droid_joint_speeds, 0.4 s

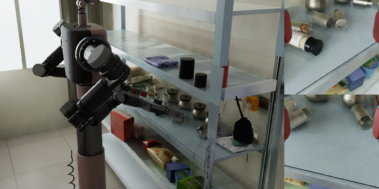R joints -134 108 -150 112 -81 -40 -139, 456 -116 139, 86 26 -43, 27 -96 -3, 106. L joints -40 -82 122 -134 -8 16 29, 408 178 132, 77 -56 -30, -59 -81 -3, 105. Torso joints 233. Base. Camera -403 -1602 869, 38 86 -34, 91 -41 0

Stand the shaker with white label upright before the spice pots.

[0.00, 0.00, 0.00, 0.00, 0.00, 0.00, 0.00, 0.00, 0.00, 0.00, 0.00, 0.00, 0.00, 0.00, 0.00, 0.01, 0.000, 0.044, -0.020, 0.000]
